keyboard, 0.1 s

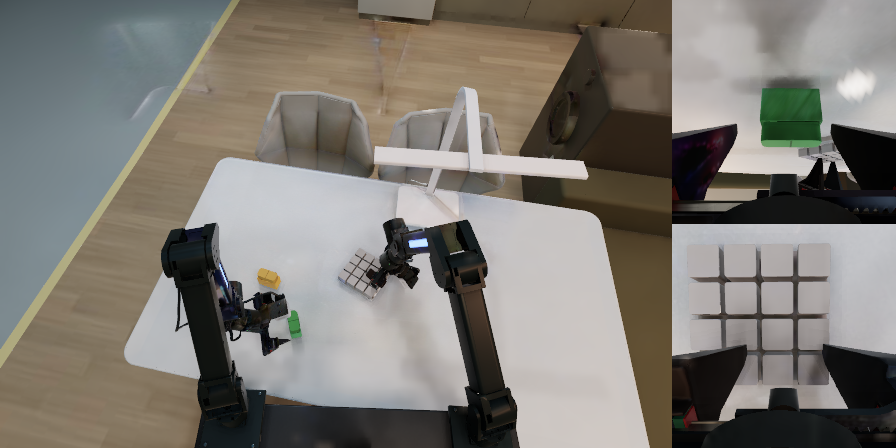R 127 1074 558, -27 95 18, 57 1 82, 66. L -147 1055 374, 65 74 16, -24 0 97, 84. Camera 1109, 0 83 56, 100 0 0

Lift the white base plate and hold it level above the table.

R> f1 x1 L> d2 f3 w1
